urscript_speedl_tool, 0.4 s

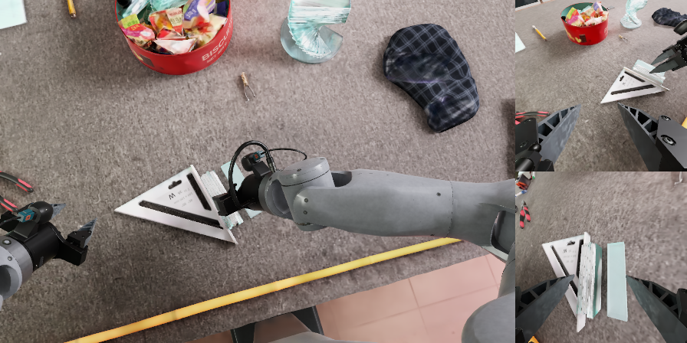R -46 906 177, -50 85 18, 80 37 47, 82. L -307 795 110, 24 82 53, 91 0 -41, 59. Camera 945, 0 97 23, 100 0 0

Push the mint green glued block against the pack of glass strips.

speedl(in_tool([-0.007, -0.030, 0.011, 0.00, 0.00, -0.01]), a=5) # right
rq_move(1) # right
speedl(in_tool([0.000, 0.000, 0.000, 0.00, 0.00, 0.00]), a=5) # left
rq_move(70) # left
